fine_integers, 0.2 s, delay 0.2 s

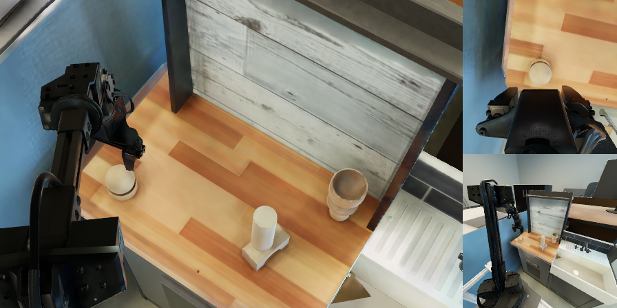R 289 263 113, 0 0 -100, 24 -97 0, 56. Camera 83 -78 844, 36 26 -90, 59 -81 0
28866,26293,11288,31160,3805,-30,5562

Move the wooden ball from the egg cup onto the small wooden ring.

done
